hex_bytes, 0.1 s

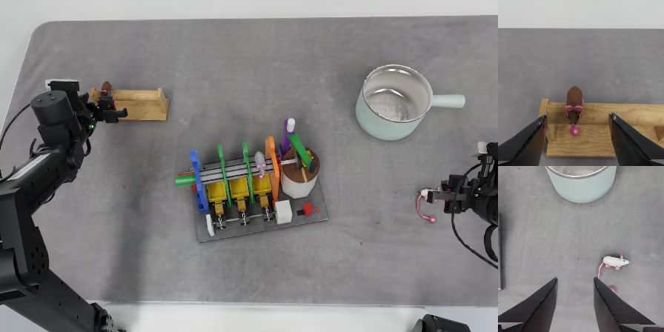R 333 652 253, -10 80 59, 99 12 0, 27. L -360 740 509, 1 48 88, 100 -1 -1, 46. Camera 866, -3 91 41, 100 3 0

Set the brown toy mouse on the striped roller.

800800800800800800B147F27EB81780080080076E
